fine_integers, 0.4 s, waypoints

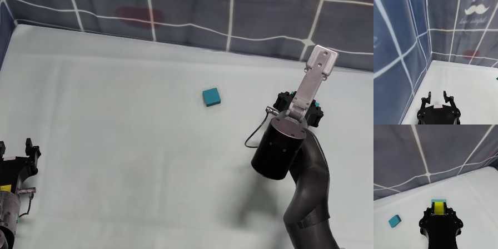R 595 -125 68, 67 -22 -70, -32 -95 -1, 29. L 406 383 89, 83 24 -50, 27 -96 0, 42. Camera 122 20 1068, 36 6 -93, 17 -99 0
59506,-12508,6837,27588,-4524,11514,2922,40605,38295,8930,-25846,-3599,-14870,4202

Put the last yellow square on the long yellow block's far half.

59162,-12559,6436,27583,-4456,11488,4278,40596,38307,8900,-25850,-3603,-14874,4164
